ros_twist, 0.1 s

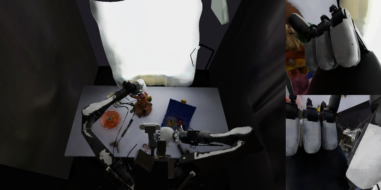R 219 -124 106, -17 3 -99, -23 -97 1, 49, tips 32 111 76, 35 37 82, 22 77 10, 38 76 -3, 52 74 -17. L 540 118 146, -26 18 -95, 73 -61 -31, 7, tips 33 -84 70, 34 -51 72, 21 -71 12, 36 -70 -1, 51 -70 -13. Camera -127 9 1200, 53 3 -85, 4 -100 -2

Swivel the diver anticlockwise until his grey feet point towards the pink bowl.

right_twist: {linear: {x: 0.000, y: 0.000, z: 0.000}, angular: {x: 0.00, y: 0.00, z: 0.00}}
right_gripper: {position: 0.056}
right_thumb: {thumb_x: 0.000, thumb_y: 0.000, thumb_z: 0.000}
right_index: {index_x: 0.000, index_y: 0.000, index_z: 0.000}
right_middle: {middle_x: 0.000, middle_y: 0.000, middle_z: 0.000}
right_ring: {ring_x: 0.000, ring_y: 0.000, ring_z: 0.000}
right_little: {little_x: 0.000, little_y: 0.000, little_z: 0.000}
left_twist: {linear: {x: 0.021, y: -0.010, z: 0.057}, angular: {x: 0.00, y: 0.00, z: 0.00}}
left_gripper: {position: 0.004}
left_thumb: {thumb_x: 0.000, thumb_y: 0.000, thumb_z: 0.000}
left_index: {index_x: 0.000, index_y: 0.000, index_z: 0.000}
left_middle: {middle_x: 0.000, middle_y: 0.000, middle_z: 0.000}
left_ring: {ring_x: 0.000, ring_y: 0.000, ring_z: 0.000}
left_little: {little_x: 0.000, little_y: 0.000, little_z: 0.000}
